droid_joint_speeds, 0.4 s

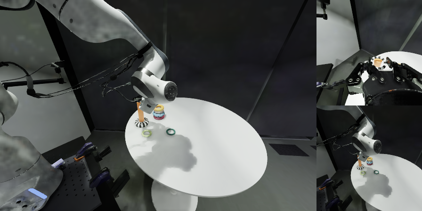R joints -14 15 -6 -127 69 103 40, 532 41 224, 19 89 -42, 98 -21 0, 59. Camera 187 -487 513, 60 63 -49, 72 -70 -2

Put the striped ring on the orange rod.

[0.08, 0.06, 0.07, 0.02, 0.12, 0.11, 0.00, 0.46]
